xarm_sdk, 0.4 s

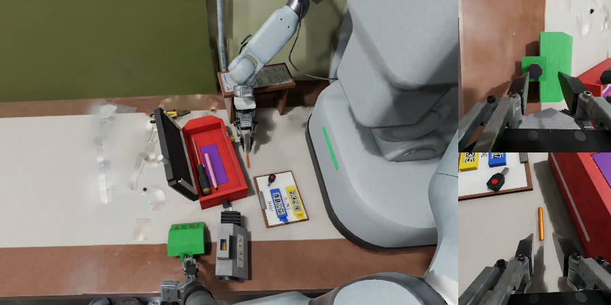R 272 -132 42, -1 64 -77, 100 0 -1, 25. L 503 272 79, 26 -63 -73, 0 -75 66, 37. Camera 379 439 911, -3 -54 -84, -100 8 -1
right.set_servo_cartesian([272.5, -132.2, 42.0, -179.4, -39.8, 89.6])
right.set_gripper_position(210)
left.set_servo_cartesian([503.4, 271.6, 78.8, 138.0, -11.2, 10.0])
left.set_gripper_position(307)

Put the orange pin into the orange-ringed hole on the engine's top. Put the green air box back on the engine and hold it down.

right.set_servo_cartesian([271.7, -134.4, 40.4, -180.0, -39.7, 89.8])
right.set_gripper_position(218)
left.set_servo_cartesian([503.0, 272.9, 78.7, 138.1, -11.1, 9.9])
left.set_gripper_position(312)
